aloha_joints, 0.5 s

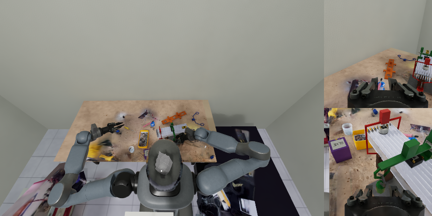R joints 30 23 -84 117 61 -23 -20, 400 -83 133, 20 63 -75, 96 -29 1, 35. L joints 98 -16 -68 -95 -61 10 58, 468 362 294, 59 -73 -35, -78 -63 0, 24. Camera -122 -9 1254, 62 3 -78, 1 -100 -3
[1.714, -0.282, -1.179, -1.651, -1.059, 0.170, 1.006, 0.23, 0.530, 0.403, -1.465, 2.038, 1.059, -0.401, -0.353, 0.34]

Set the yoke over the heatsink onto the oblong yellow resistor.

[1.714, -0.282, -1.179, -1.651, -1.059, 0.170, 1.006, 0.24, 0.611, 0.299, -1.459, 2.064, 1.027, -0.463, -0.500, 0.35]
